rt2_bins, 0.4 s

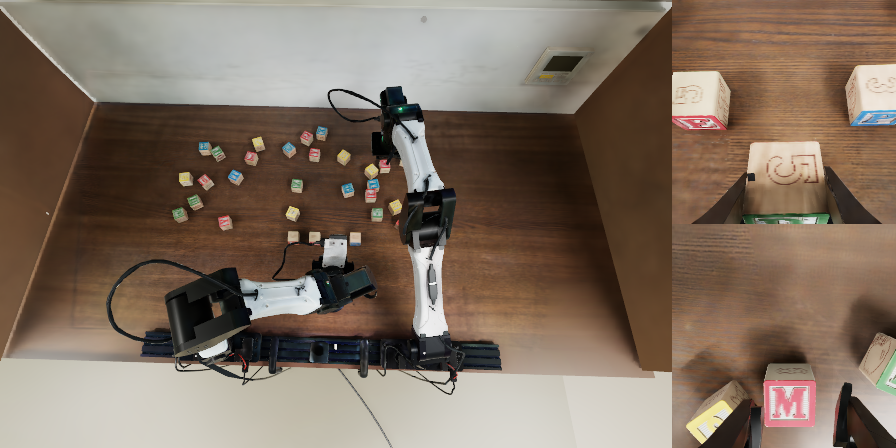R 549 -168 71, 24 2 -97, 8 -100 0, 39. L 236 -24 52, 72 3 -70, 2 -100 -2, 30. Camera -9 -43 933, 36 2 -93, 4 -100 0

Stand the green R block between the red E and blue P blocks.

0 127 128 122 129 130 129 160 133 129 127 129 119 128 207
